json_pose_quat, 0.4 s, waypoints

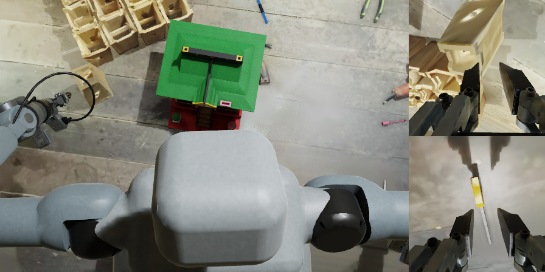R -31 -588 79, 19 -7 -98, 31 95 0, 27. L 382 438 211, 48 -16 -86, -27 91 -32, 21. Camera 13 18 1544, 17 -1 -99, -3 -100 0
{"right": {"position": [-0.031, -0.588, 0.079], "rotation": [0.097, 0.158, 0.982, -0.017], "gripper": 0.027}, "left": {"position": [0.382, 0.438, 0.211], "rotation": [0.227, -0.173, 0.950, -0.128], "gripper": 0.021}}

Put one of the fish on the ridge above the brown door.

{"right": {"position": [-0.029, -0.596, 0.074], "rotation": [0.098, 0.159, 0.982, -0.026], "gripper": 0.026}, "left": {"position": [0.349, 0.561, 0.139], "rotation": [0.158, -0.391, 0.906, -0.023], "gripper": 0.020}}
